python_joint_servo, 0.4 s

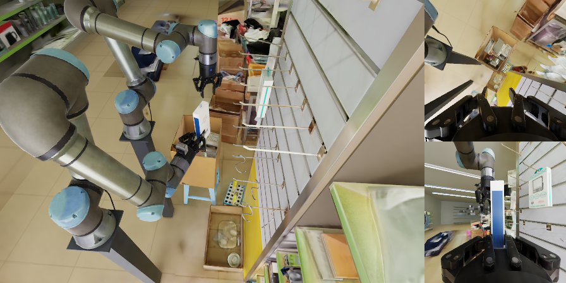R joints 94 -78 140 -76 25 13, 381 126 1319, 37 92 11, 93 -37 0, 25. L joints 77 -104 114 -101 -91 52, 402 315 1391, 0 0 -100, 90 44 0, 56. Camera 477 -543 2009, -4 66 -75, 100 7 0
right.servo_j([1.632, -1.357, 2.445, -1.332, 0.443, 0.225])
right.gripper.move(0.025)
left.servo_j([1.344, -1.810, 1.995, -1.760, -1.583, 0.900])
left.gripper.move(0.056)

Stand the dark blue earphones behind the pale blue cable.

right.gripper.move(0.000)
left.servo_j([0.987, -1.804, 1.739, -1.508, -1.579, 1.280])
